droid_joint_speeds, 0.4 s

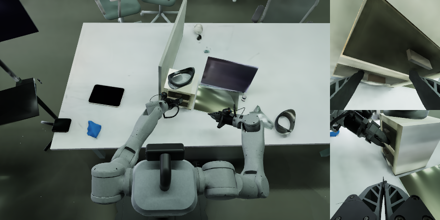R joints -91 -44 100 -85 17 13 69, 447 -292 153, 50 71 -50, 82 -57 0, 0. L joints 62 -90 -61 -71 -60 38 17, 581 -99 101, 60 -58 -55, -20 -78 59, 81. Camera -129 16 1231, 49 -3 -87, -2 -100 2

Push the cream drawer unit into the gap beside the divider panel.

[0.00, 0.00, 0.00, 0.00, 0.00, 0.00, 0.00, 1.00, -0.09, -0.03, 0.01, 0.14, 0.00, -0.03, -0.05, 0.00]
